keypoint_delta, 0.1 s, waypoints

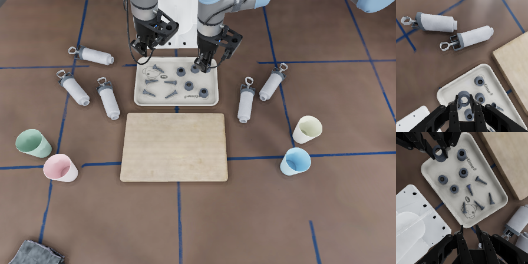R -152 705 633, -12 99 6, -55 -1 -83, 36. L 56 731 590, 0 100 0, -50 0 -87, 32. Camera 809, 3 91 41, 100 -4 0

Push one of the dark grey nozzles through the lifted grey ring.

R511528501492499500504501504 L520430480511500533489500467
